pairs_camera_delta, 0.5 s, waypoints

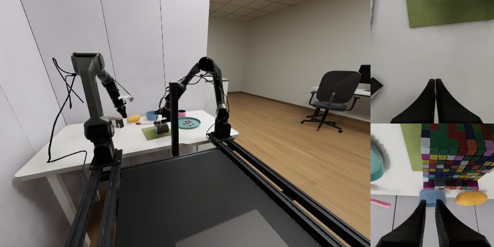R -149 -50 972, -35 41 85, -88 18 -44, 12. L -392 -49 895, 23 86 45, 41 33 -85, 0. Camera 442, 0 -92 -39

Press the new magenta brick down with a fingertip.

R: position x=+42 y=-16 z=+8 rotation rx=-7.4 ry=+9.1 rz=+18.9 grip=-1 | L: position x=+0 y=+0 z=+0 rotation rx=+0.3 ry=+0.1 rz=-0.2
